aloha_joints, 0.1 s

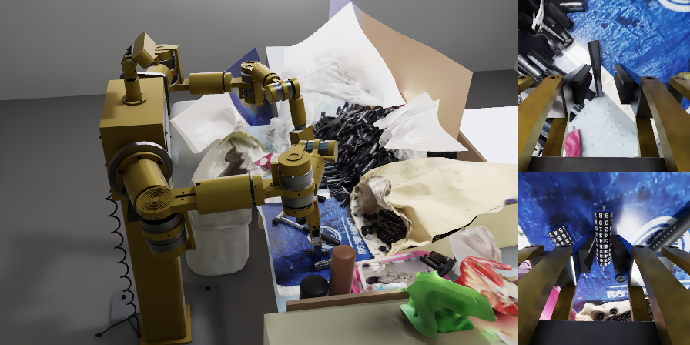R joints 6 71 -8 -70 87 85 -103, 479 -225 23, 17 -2 -98, 18 98 1, 20. L joints -4 87 -1 -62 -86 82 -26, 516 70 58, 16 -18 -97, -74 -67 0, 31. Camera 111 -1490 1211, 11 82 -56, 99 -14 0
[-0.077, 1.516, -0.021, -1.082, -1.508, 1.433, -0.462, 0.34, 0.113, 1.240, -0.134, -1.228, 1.525, 1.492, -1.794, 0.22]

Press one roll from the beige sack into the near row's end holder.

[-0.091, 1.546, 0.004, -1.093, -1.494, 1.471, -0.514, 0.27, 0.113, 1.240, -0.134, -1.228, 1.525, 1.492, -1.794, 0.00]
